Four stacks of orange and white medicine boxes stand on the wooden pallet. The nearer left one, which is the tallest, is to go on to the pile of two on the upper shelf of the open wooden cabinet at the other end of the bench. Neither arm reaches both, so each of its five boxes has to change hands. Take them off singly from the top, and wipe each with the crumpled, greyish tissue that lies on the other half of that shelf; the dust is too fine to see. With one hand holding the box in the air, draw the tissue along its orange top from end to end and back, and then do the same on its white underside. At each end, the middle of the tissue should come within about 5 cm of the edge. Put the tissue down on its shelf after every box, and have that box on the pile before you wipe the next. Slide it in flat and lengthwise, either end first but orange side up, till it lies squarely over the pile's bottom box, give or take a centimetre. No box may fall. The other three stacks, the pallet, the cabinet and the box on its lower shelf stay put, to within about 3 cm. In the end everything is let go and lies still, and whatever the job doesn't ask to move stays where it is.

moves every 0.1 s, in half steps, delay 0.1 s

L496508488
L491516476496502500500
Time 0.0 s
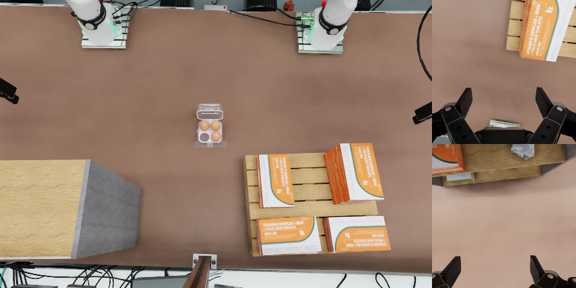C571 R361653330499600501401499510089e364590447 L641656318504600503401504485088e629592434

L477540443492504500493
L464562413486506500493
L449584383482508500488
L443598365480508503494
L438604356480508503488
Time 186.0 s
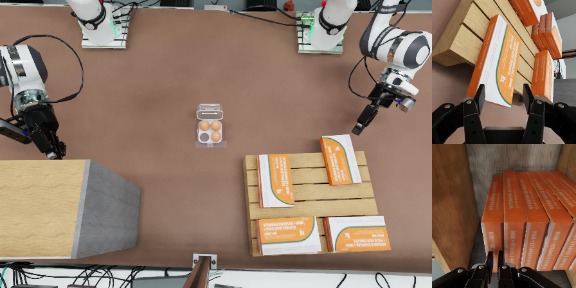C571 R397670291549501413501600502023e366594439 L626716333453549427449417477056e632589445

R428510592487496552516 L519470548467474547500
R401516559486498564518 L521494529467472545500
R393524529484500570508 L522514513467472545500
R398532513484498572515 L524548491469472545500
R402538503484496574508 L529580473473474543500
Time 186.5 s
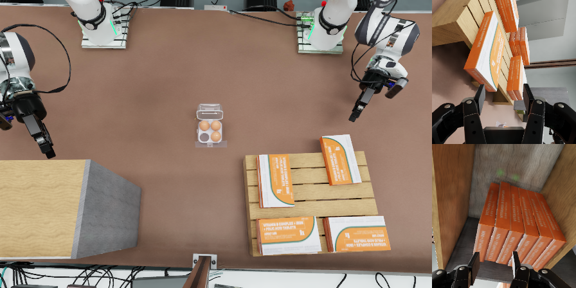C571 R383675299548513413469595497047e364591445 L625715344453524415475404487056e636590444

R404540494484496574514 L533598461477476537500
R404544486484496576508 L533604453481478533500
R404550482484496576515 L533588451485482524500
R403552480486494576509 L527566453488486516500
R401552481486494576515 L523538457490490510500
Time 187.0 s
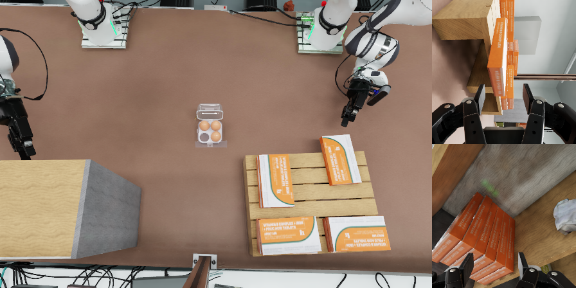C571 R365682297540526412430570489065e362592442 L626728344460505409497400496056e646604418

R399552481486494574508 L521512461490492506500
R399550481486494574515 L519496465492492504500
R399550481486494574508 L519492469492492502500
R413550470488496570512 L517492474492492502500
R429548458488498566505 L517492474492492502500
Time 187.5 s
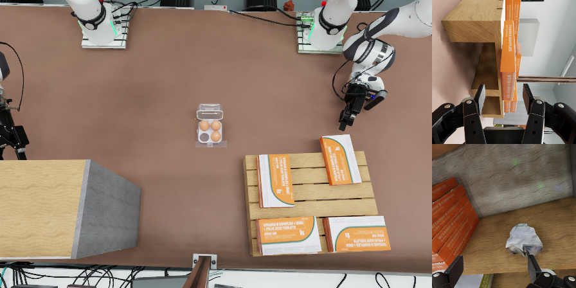C571 R347692293528536411406530483084e361596435 L627732342460503408499400497056e648610412

R455540453489498550500 L515496478494494502500
R477532453493500536500 L510502486
R489520468495500522500 L506506492
R494508482496502514500 L502508498
R492498494496502508500 L498506500
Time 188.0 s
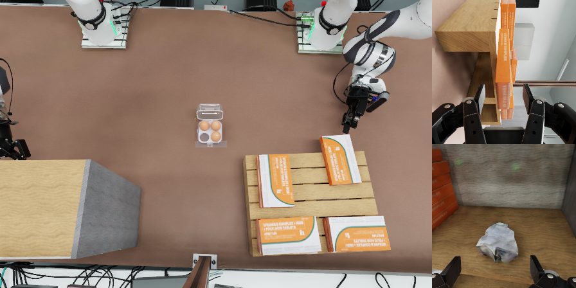C571 R342700285520538410402504480089e362601426 L629731339463500407500400500056e650611411

R490492502496502506500
R490490506496502506500
R490492506496502504500
R494494508
R498494508
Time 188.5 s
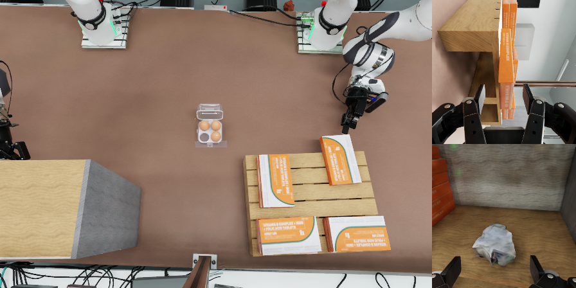C571 R340699284518538409402502481089e362601425 L629732339463500407500400500056e650612410

R502496508
R504496508
R504496508
R504496508
R502494506
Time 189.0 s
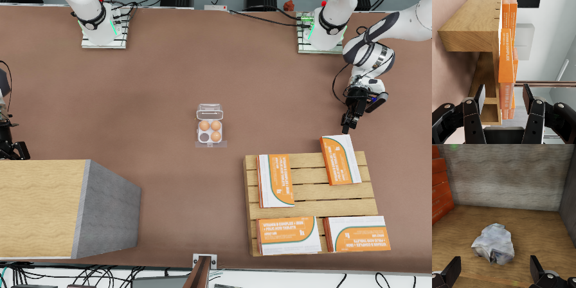C571 R340700284518538409402501481089e362601425 L629732339463500407500400500056e650612410

R502494504
R502494502
hold
hold
hold
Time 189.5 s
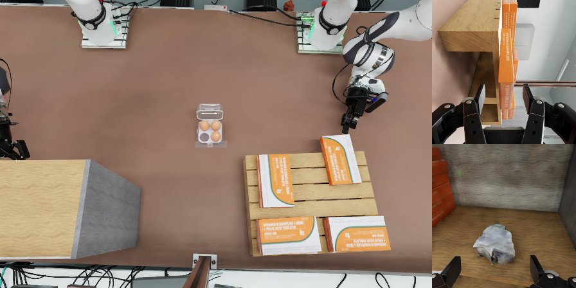C571 R340699285518537409402502481089e362601426 L629732339463500407500400500056e650612410

hold
hold
hold
hold
hold
hold
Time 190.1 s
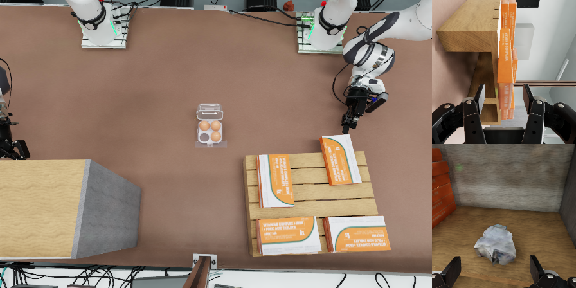C571 R341698285518537409402502481089e362601426 L629731339463500407500400500056e650611411

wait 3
R502504482 L496500490
R505506464 L489500476
R512510432 L477500451
R519516401 L464500425
R521524395 L464500421
R519532399 L468502429
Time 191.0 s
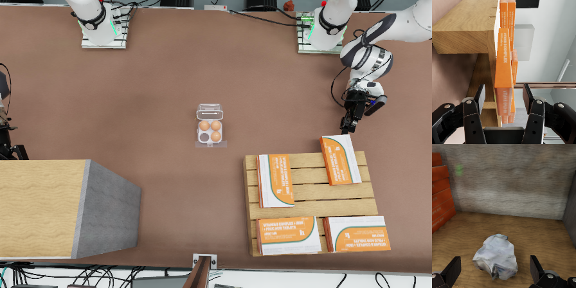C571 R342697279519535408402500480089e363603423 L626731333464500407499400500056e647611410

R510532428506504500500 L483504452
R503524452506504498500 L495506472
R497516472506504498500 L504508484
R496510482506504498500 L506510490
R496508488506504498500 L504508490
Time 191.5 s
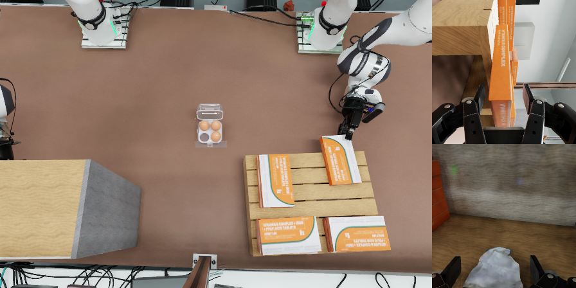C571 R345700269520535409402500479089e364609415 L622730327463500407499400500056e644611409

R498508488506504498500 L504508492
R500510490504502498460 L502508496500500502460
R502510492504500500460 L502508498500500502460
R502510494502500500460 L500508500500500502460
R500506498502500500460 L500508500500500502460
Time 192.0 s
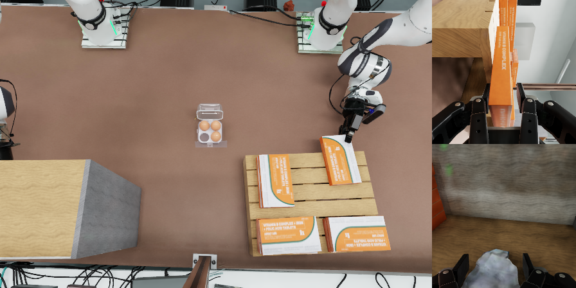C571 R344701268518537409402501481056e365610414 L623730326463501407500400499027e645611409

R500502500500500500460 L500506500498500500473
R500502504500498500460 L500504500498500500474
R500502504500498500460 L500502500498502500474
R500502504500498500460
hold
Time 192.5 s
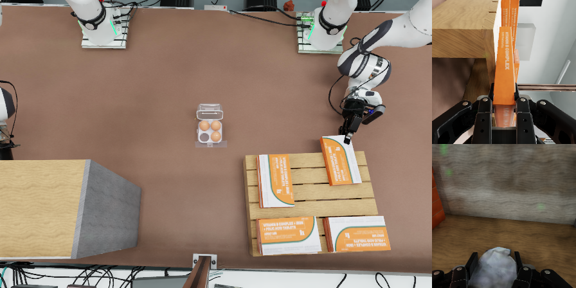C571 R344701267518537409402501481051e365610414 L623731325463501407501400499026e645612409

hold
hold
hold
R498492508 L498484508
R498484514 L498468512
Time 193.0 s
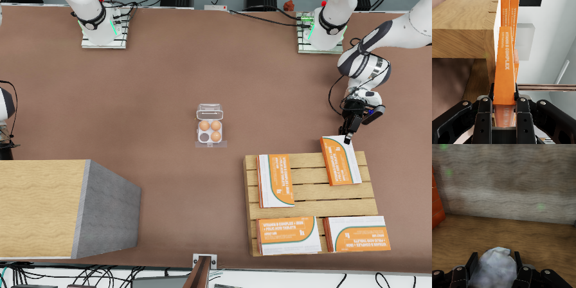C571 R344701267518537409402501481051e364610414 L623731325463500407501400500025e645612409

R499472540 L497424526
R500462566500496500490 L495380540
R503460598500494500490 L477328553
R505456622498490498490 L462294563
R507454636496488498490 L422292568502508498490
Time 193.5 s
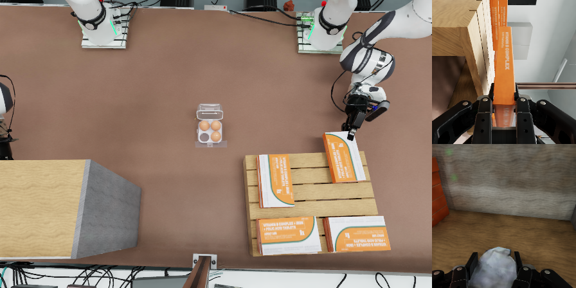C571 R343700274520539410402501479051e363606418 L622721327462499407501400501025e642605417

R508456642494488500490 L390304571502514498490
R518452644494486500490 L352350568502526500490
R530450643494482500490 L329392560502534500490
R561438632492476500490 L319430549502540502490
R585426622492472500490 L317452537502544502490
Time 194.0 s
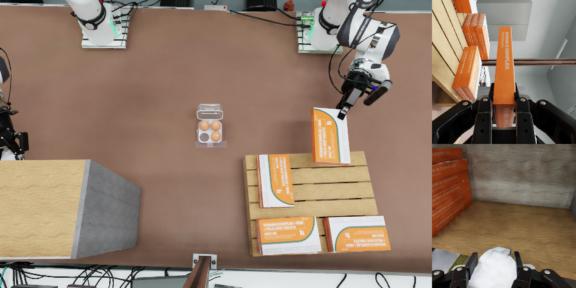C571 R345697296527540412404503471051e361596434 L598694335447499415500400501025e628588447

R609418609492470500490 L315462529502546502490
R625414601492468498490 L315464523502548500490
R636412595494468496490 L312464517502550500490
R638414592494468494490 L310468515504550500490
R634414591494468494490 L308474511504550500490
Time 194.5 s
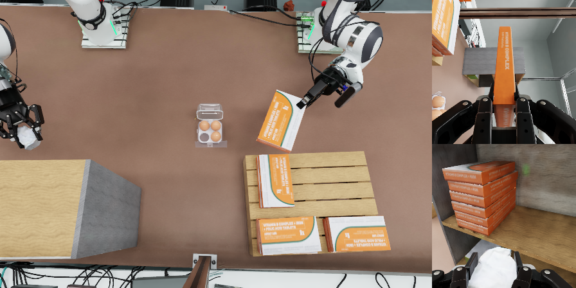C571 R367685314546539420413501451051e361589455 L559686342421498439501400502025e623588449

R630416591494468494490 L308480509504550498490
R628416591494468496490 L306482507504550498490
R626416591494468496490 L306482505506548498490
R626416591494468494490 L306480505506548500490
R626416591494468494490 L304480505504548500490
